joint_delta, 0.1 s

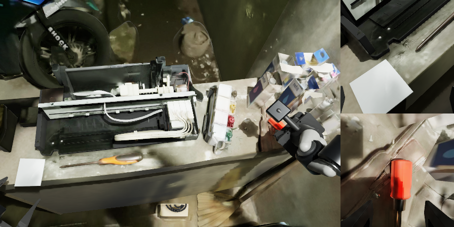R joints -40 69 -58 -103 38 34 6, 483 -352 85, 61 -9 -79, 52 -70 48, 44. L joints -24 84 -75 -93 33 -45 9, 347 341 63, 82 -42 -39, -55 -78 -31, 89. Camera 212 35 713, 46 -9 -88, -7 -100 7

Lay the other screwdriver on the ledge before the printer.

R509490509523502493490501
